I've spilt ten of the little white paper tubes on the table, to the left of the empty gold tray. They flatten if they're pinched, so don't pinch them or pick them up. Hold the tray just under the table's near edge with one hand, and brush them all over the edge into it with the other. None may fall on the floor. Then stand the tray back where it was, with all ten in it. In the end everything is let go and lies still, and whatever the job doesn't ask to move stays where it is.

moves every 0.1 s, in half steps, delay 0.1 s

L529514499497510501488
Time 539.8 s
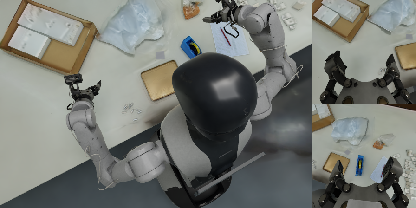C579 R564707402443559558572501569121e647718329 L412731323483561577598503520121e446740210

L556528500495520502488
L591546499492534503480e496478453
L611556498490542504486e490468446
L618566493485542505479
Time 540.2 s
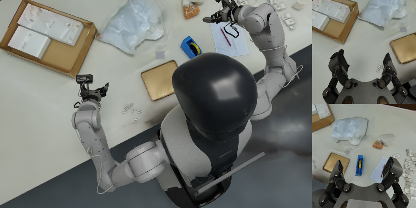C579 R564707402443559558572501569121e647718329 L430738324498564576600506498099e446738206

L619564495485542505486
L621560496488544504480e484478487
L621560496490544504486e478478495
L620562493487544505480
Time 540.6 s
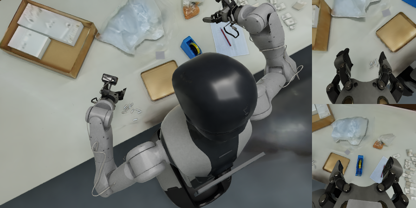C579 R564707402443559558572501569121e647718329 L459753322520572566593508463072e444735204

L621558496487544505486
L617554499489544506480
L619556500490544504486
L617556499490542504483e494518560
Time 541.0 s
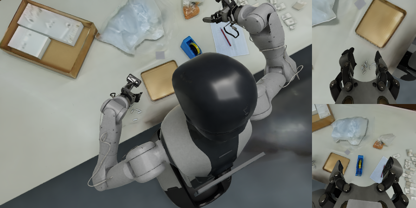C579 R564707402443559558572501569121e647718329 L481764321534578553578507438051e442737210

L620554498490542504489e498518568
L618554497490544504494
L620554498490544504500
L619554500490544504500
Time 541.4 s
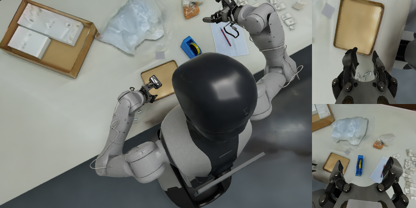C579 R564707402443559558572501569121e647718329 L505776319545583534556504417041e444741224

L619554500490544504500e520512597
L569532501493526501500e503498562
L519508501499508502500
hold
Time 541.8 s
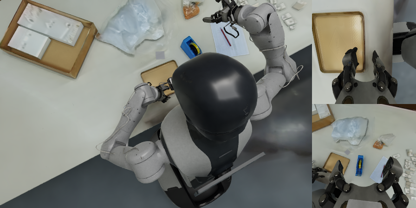C579 R564707402443559558572501569121e647718329 L520783318549585521539500408041e447744236

hold
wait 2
L504510502
L505522504
L506540502498502499495e494496504
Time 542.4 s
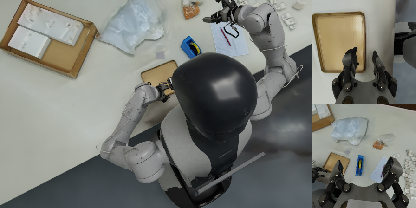C579 R564707402443559558572501569121e647718329 L521785319548585522539501408041e448744237

L506550502498502499495e494496504
L497552503
L498548499
L502536496498500499493
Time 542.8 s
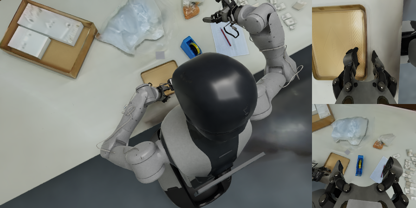C579 R564707402443559558572501569121e647718329 L521794320549585521538501408037e448744236

L502526494498500499493
L501512498500500500466
L502506496500500500469
L501502498500500500482
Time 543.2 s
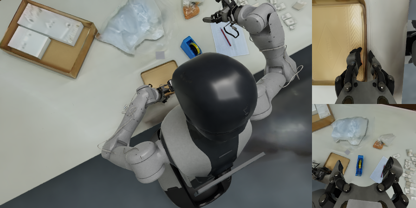C579 R564707402443559558572501569121e647718329 L522797320549585521539501408002e449745236

hold
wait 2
L501500498
L501498498
L500482500e487490510
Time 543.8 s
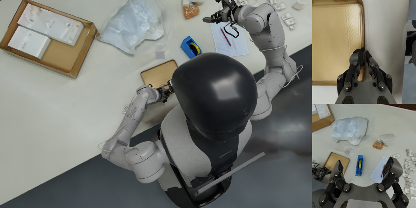C579 R564707402443559558572501569121e647718329 L522797320549585521539501408002e448745236

L500466500e482486512
L496448505
L496438505
L494458508
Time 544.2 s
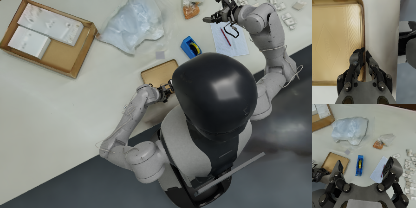C579 R564707402443559558572501569121e647718329 L522789318549585520539499408002e446743237

L494484508
L496498505
L496498505
L497498503
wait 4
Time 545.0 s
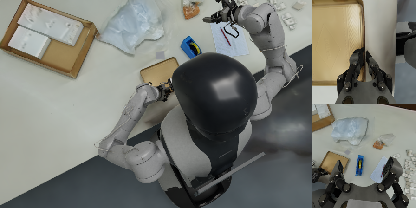C579 R564707402443559558572501569121e648719328 L522787319549585521539500408002e444741235

R480512485507492499490 L480498474
R462526471516484498490 L461498449
R436546450523472497483e515526463 L438502416498498499499
R421556439528466496489e516528457 L424502395
R422568433529466493484 L416504385497498501499
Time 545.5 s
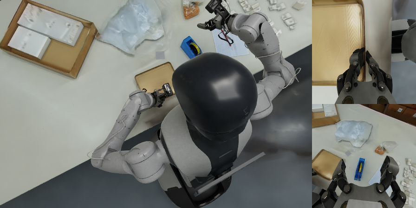C579 R552713394435549557559486580102e648724323 L510786305549584522540501408002e437732221

R418566431528464494489 L416504385497496501499
R417566429528464496483 L416506383
R418564431528464496488 L416506383
R417566429526464494484 L415506380495498502499
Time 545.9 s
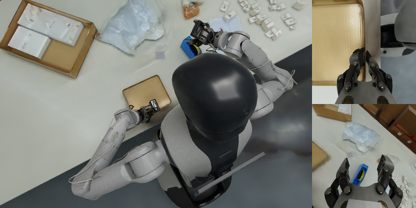C579 R535724382422539550536463586082e648730317 L493786284549584524542502409002e428703202

R417564429526464494489 L414506380495496502499
R417560429528464496484 L423508368494498504499
R417558433529464497489 L432510361492498503499
R417560433528464494484 L463508355491498501499
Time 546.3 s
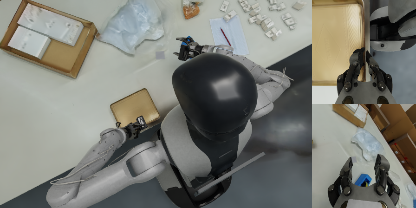C579 R518735368413532536513443581062e645734317 L477786261548584526544503410002e426668203

R417558435528466494488 L482508356493498501499
R417554435529466497483 L516506357493498497499
R415554434529464497489 L537506364494498498499
R417556435528464496493 L554504369494498498499e492504520
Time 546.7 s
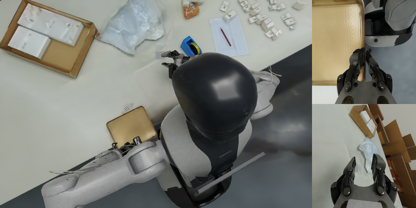C579 R501747355406529520491425566042e636740319 L477787235546585526544504410002e428657207

R417554435529466497500 L563504370493498497499e485520515
R417554435530466495500 L565504369493500497499
R415554432530464495500 L566504372494498498499
R414552436531464498500 L543528416494498498499
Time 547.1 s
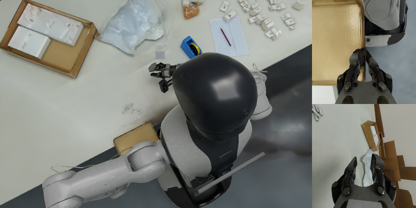C579 R484758341404529503474413542041e624745324 L489788212546585526544504410002e426662207

R416552437529464497500 L521550459493498495499
R416552437530464495500 L504570491
R416552437532466496500 L502580496
R416552437532466496500 L499576502
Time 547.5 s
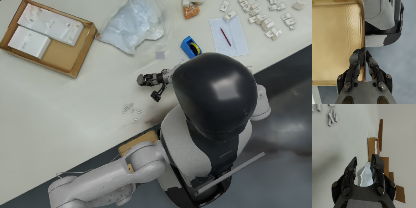C579 R467770328407534486464407513041e608746329 L491801206548585524544500410002e425674201

R418552436532464496500 L499568502
R436546452522476498500 L495548511
R453542463512486498500 L490532520
R467544469505494498500 L479514541
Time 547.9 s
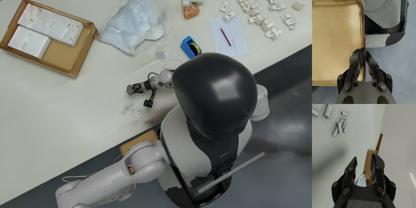C579 R454781317411539475462408491041e592746331 L490812209547585523545500410002e426683197

R473542476 L473504554
R478544476 L470496561
R480548476 L471492559
R487530484 L483494536
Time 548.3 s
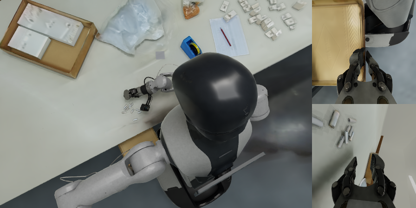C579 R449788313411539475462408490041e587747329 L485811219547585523545500411002e426682197

R494512493 L495498513
R498500499 L503500497
L503500497
hold
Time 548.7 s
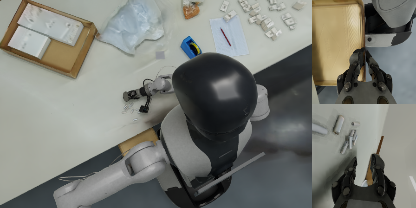C579 R449790312411539475462408490041e585748328 L484811221547585524545500411002e425681198

hold
R500504500
R499508497
R501512498
R501512498
R500514500
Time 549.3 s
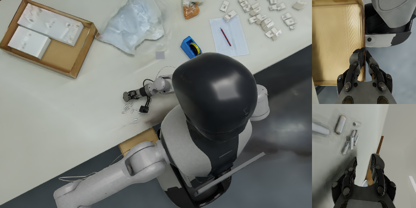C579 R449792312411539476462408490041e585748327 L484811221547585524545500411002e425682198

R501512498
R502512496
R500512496
R500512496
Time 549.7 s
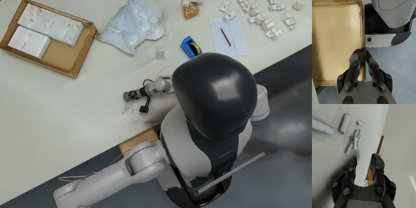C579 R449793312411539476462408490040e584748327 L484811221547585524545500411002e425682198

R502512496
R503516497
R500500500500500500500
hold
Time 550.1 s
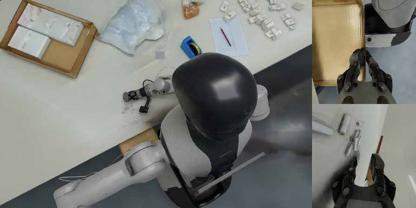C579 R448793312411538476463407490040e584749327 L484811221547585524545500411002e425682198

hold
hold
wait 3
R505504489
R512506477499500497500
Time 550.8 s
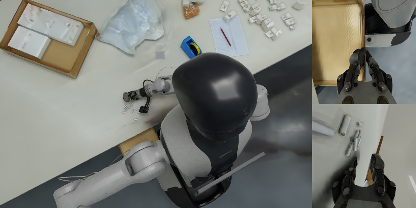C579 R448793312411538476463408490040e585749326 L484811221547585524545500411002e425682198

R516506457499508497500
R515506448498516499500
R514506430497514501500
R513506432498512499500
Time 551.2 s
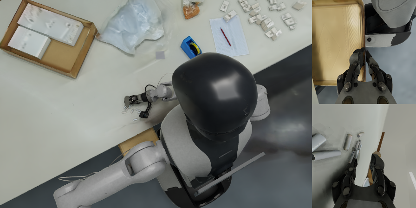C579 R451793304409538485462408494039e587752322 L484811221547585524545500411002e425682198

R511506427496506498500
R510506424496502498500
R510506424
R511506422499496497500
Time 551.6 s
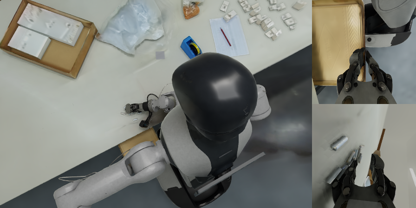C579 R452793292408538489462408496039e589756316 L484811221547585524545500411002e425682198

R511506420499492497500
R513506421498488499500
R515506422498484499500
R515506422499480497500
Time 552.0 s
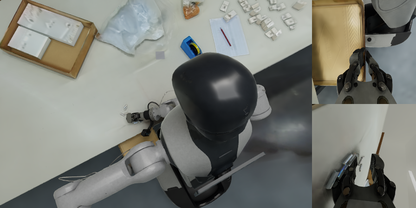C579 R455793276410538481463408493039e588757313 L484811221547585524545500411002e425682198

R520506420501474498500
R523506419501470498500
R528504423501466498500
R533502425501464498500
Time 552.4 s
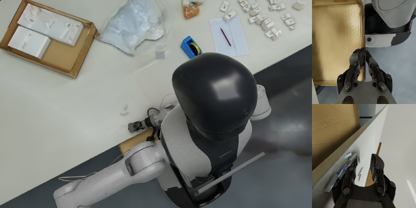C579 R459793261415538464464408486039e587756314 L484811221547585524545500411002e425682198

R522504457501478498500
R506504490500494500500
hold
hold
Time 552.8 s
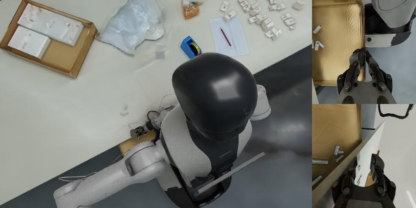C579 R461794255419539457465408483039e586755316 L484811221547585524545500411002e425682198

hold
hold
hold
R499476502
R496454505
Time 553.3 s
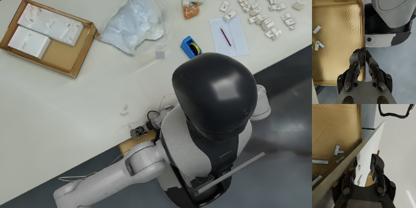C579 R462793255419539456464408483039e585755317 L484811221547585524545500411002e425682198

R466454551501506503500
R440470592502510501500
R426486616502514501500
R423490617501514503500
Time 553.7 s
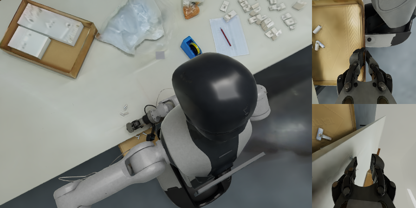C579 R452787270417539461464408485039e582752320 L484811221547585524545500411002e425682198

R426496616502514501500
R423494617502516501500
R422494615502516501500
R422494615502514501500
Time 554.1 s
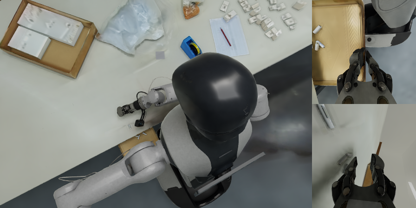C579 R438787294413539470462408489039e573747323 L484811221547585524545500411002e425682198

R443514585500510500500
R462534556500506500500
R483538521
R491526505
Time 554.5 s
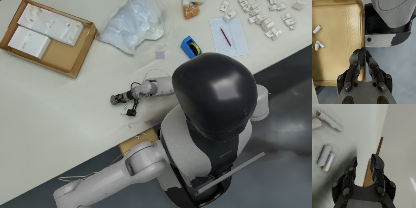C579 R429793308411539475462408491039e564744322 L484811221547585524545500411002e425682198

R499512482
R504506469
R513506447500496500500
R519504434500494500500
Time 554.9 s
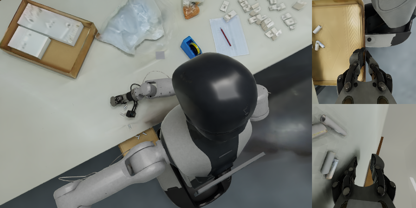C579 R430793303411538474463408490039e564745320 L484811221547585524545500411002e425682198

R524504426500488500500
R527506425501482498500
R530506428501480498500
R530506428501482498500
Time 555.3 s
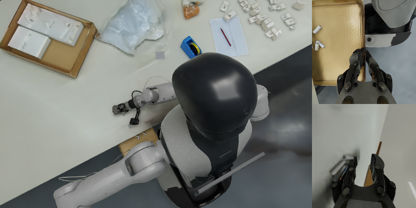C579 R434793288415538465464408486039e567747320 L484811221547585524545500411002e425682198

R532506429501484498500
R534506428500486500500
R537506431500490500500
R536506435499492497500
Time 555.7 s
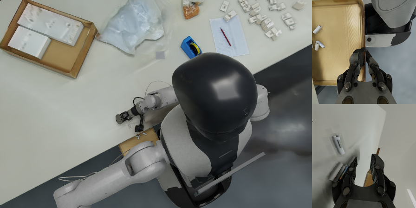C579 R440793274418538458466407483039e569748319 L484811221547585524545500411002e425682198

R538506435499492497500
R538506435501494498500
R538506435
R538506435
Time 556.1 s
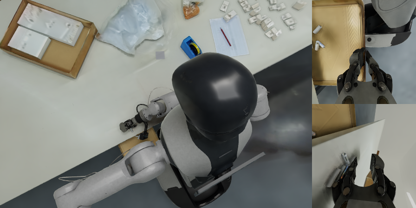C579 R447793262420538455466408482039e573751318 L484811221547585524545500411002e425682198

R537504437500500500500
R537502437500502500500
R523504460
R511504483e499500502
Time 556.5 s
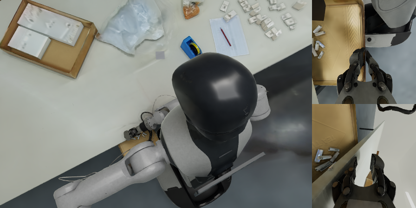C579 R453794251419538455466408482039e576753315 L484811221547585524545500411002e425682198

hold
hold
hold
hold
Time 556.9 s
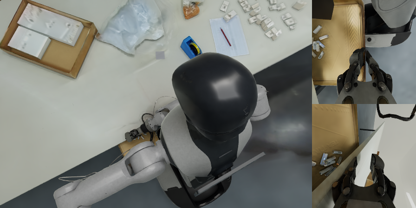C579 R453794251419539455466408482039e576753315 L484811221547585524545500411002e425682198

hold
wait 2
R498478506 L507500483
R494458508 L516502468
R506436537 L527502446
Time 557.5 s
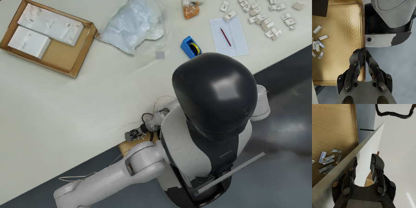C579 R453788252420539455466408482039e578751319 L486811217547585525545501411002e426682197

R521426563 L533502436
R543436596 L530494439
R558446611 L523484449
R564456622 L512460472
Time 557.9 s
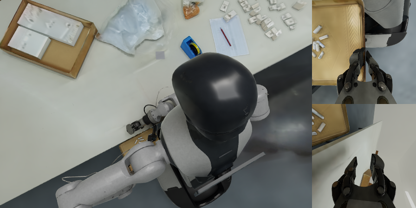C579 R461777267420538454466408482039e586747328 L491810208547584525545501411002e426681198

R564454622 L506440485
R564452622 L500424496
R564452622 L500418496
R562452621 L497426501
